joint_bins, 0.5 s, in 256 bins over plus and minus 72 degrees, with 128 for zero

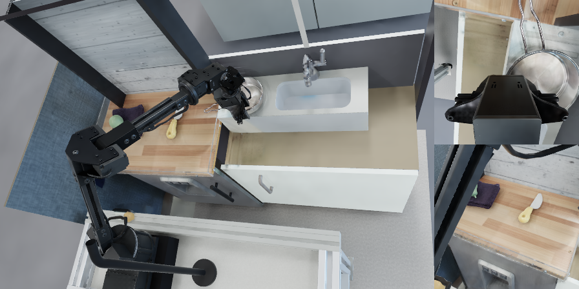R joints -36 35 -13 2 67 -136, 338 -241 47, 1 0 -100, 99 16 1, 29. Camera -11 -501 700, 34 41 -85, 13 -91 -39

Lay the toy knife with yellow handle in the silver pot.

129 122 125 128 137 130 136
